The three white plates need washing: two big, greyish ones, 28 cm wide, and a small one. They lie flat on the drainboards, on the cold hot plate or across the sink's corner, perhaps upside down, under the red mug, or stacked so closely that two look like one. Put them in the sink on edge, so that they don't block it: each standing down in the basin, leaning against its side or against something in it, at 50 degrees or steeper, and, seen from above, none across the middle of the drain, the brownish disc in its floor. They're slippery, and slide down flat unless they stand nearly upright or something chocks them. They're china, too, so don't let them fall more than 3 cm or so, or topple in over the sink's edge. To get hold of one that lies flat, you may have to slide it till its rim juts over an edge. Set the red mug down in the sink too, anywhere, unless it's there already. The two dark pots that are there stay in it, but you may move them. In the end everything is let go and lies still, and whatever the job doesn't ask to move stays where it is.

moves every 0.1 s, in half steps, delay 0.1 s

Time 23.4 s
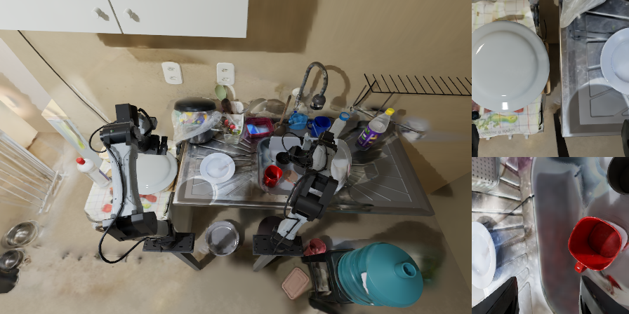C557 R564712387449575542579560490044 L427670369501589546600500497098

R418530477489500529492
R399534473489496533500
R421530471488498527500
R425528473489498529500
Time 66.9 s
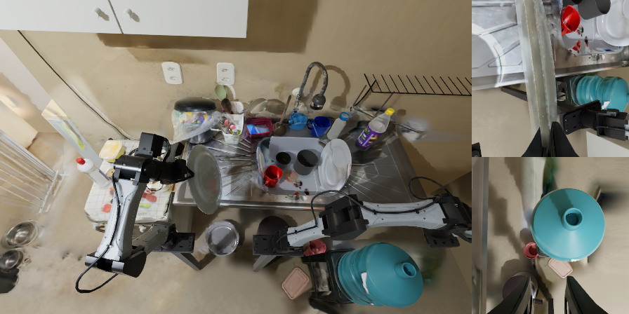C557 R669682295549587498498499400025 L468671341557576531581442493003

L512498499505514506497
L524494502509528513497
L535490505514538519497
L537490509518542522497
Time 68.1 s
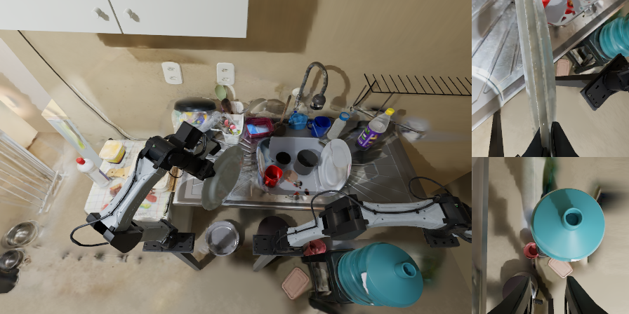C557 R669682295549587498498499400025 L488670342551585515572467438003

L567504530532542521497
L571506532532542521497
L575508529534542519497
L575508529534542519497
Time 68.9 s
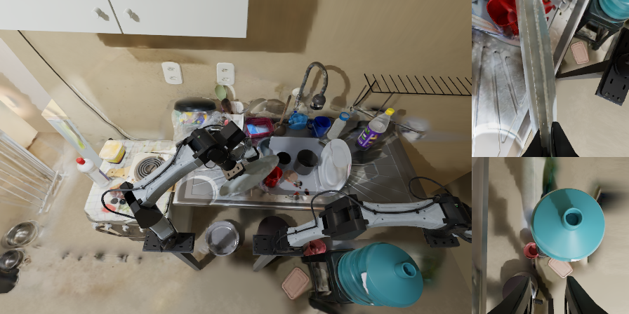C557 R669682295549587498498499400025 L513673345545589510540490409003

L556510517527526514497
L557514513529526515497
L550508516529524513497
L555508509531524511497
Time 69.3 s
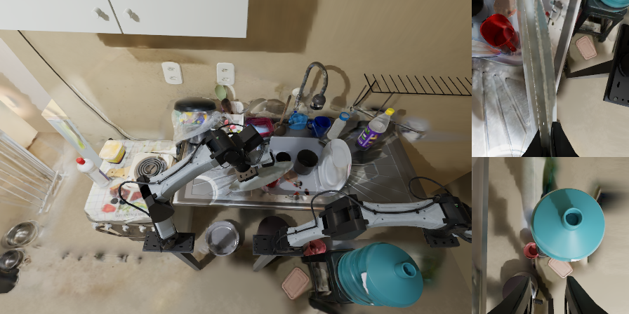C557 R669682295549587498498499400025 L525675344544589510524499403003

L559508507533524511497
L555504507533522511497
L563506506535524509497
L561508511537524509497
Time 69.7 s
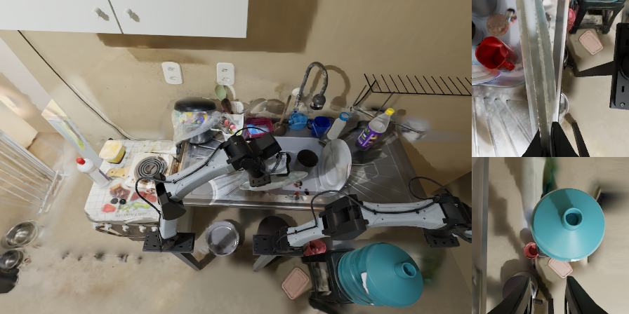C557 R669682295549587498498499400025 L536677340542590510508508401003

L557508513537522509497
L534502523531512505497
L526502524526508504497
L520500524524504504497
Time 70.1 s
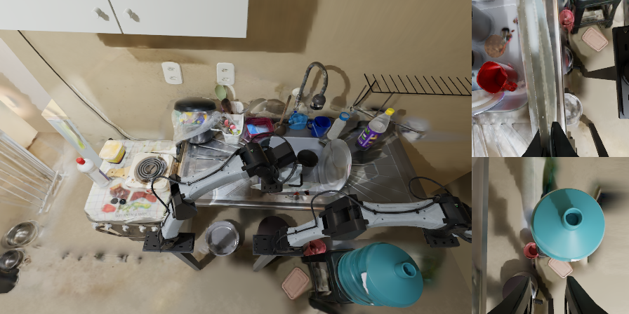C557 R669682295549587498498499400025 L546680337543590511493516401003

L524500524524502504497
L524502520522502504497
L518502518520502504497
L512500521520500502497
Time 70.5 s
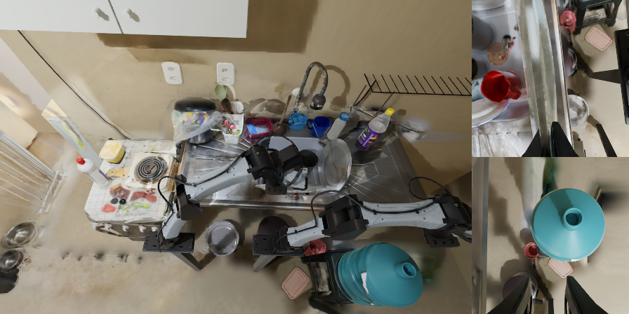C557 R669682295549587498498499400025 L550681336543590512488519402003

L510496523520500502497
L510494525522498502497
L514496525522498502497
L510498525520498502497
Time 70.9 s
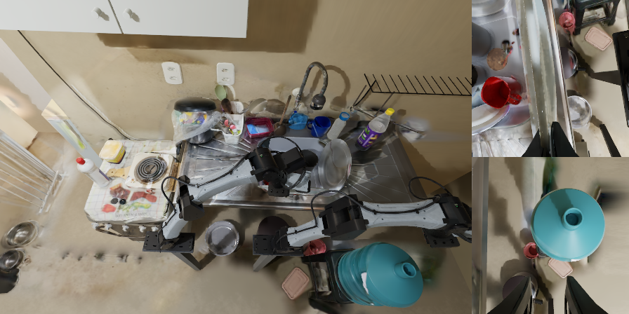C557 R669682295549587498498499400025 L553682335543589512485520403003

L504496528518496502497
L501492530518494500497
L499490530518494500497
L497490530518494500497
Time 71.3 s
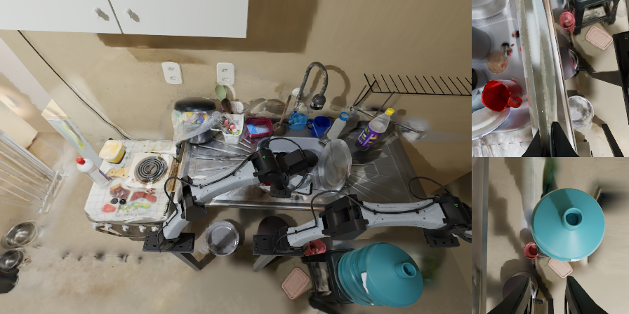C557 R669682295549587498498499400025 L554683334543589512483521404003

L497490530518494500497
L497490530518492500497
L497490528516492501497
L496492522514494501497
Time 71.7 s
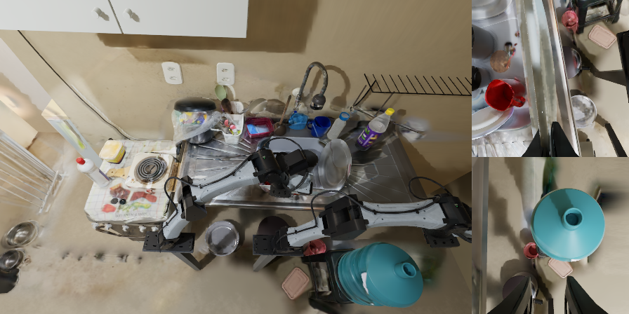C557 R669682295549587498498499400025 L554682335543589515484524404003

L495492516510496499497
L497494510506498499497
L499494506
L496496502
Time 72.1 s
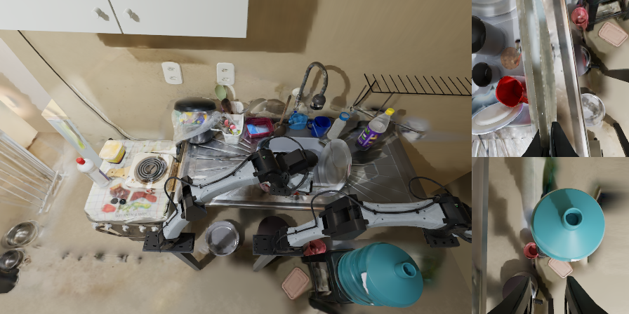C557 R669682295549587498498499400025 L554682338542588520485528405003

L496496500
L496496500
L512504505493502495497
L527510512489504487497
L541516512484506481497
L554524517478508478497
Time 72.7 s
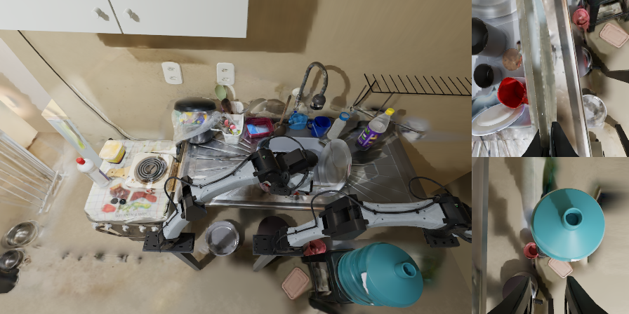C557 R669682295549587498498499400025 L555681338544587520486529405003

L555548527474508482497
L555572533469508485497
L544572524473508492497
L538584523470508497497
